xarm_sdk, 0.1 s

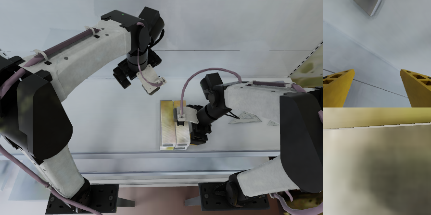R 225 -112 23, -4 45 -89, 100 1 -4, 81. L 376 65 158, 35 9 -93, -61 77 -16, 93. Camera -28 -2 620, 50 -2 -87, -2 -100 1
right.set_servo_cartesian([224.9, -112.1, 22.6, -177.5, -26.5, 89.7])
right.set_gripper_position(731)
left.set_servo_cartesian([376.4, 65.5, 158.3, -170.5, 18.7, -138.6])
left.set_gripper_position(845)

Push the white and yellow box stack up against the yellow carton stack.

right.set_servo_cartesian([231.1, -107.3, 29.6, -179.9, -24.3, 89.8])
right.set_gripper_position(732)
left.set_servo_cartesian([376.3, 65.3, 158.3, -170.5, 18.7, -138.6])
left.set_gripper_position(850)
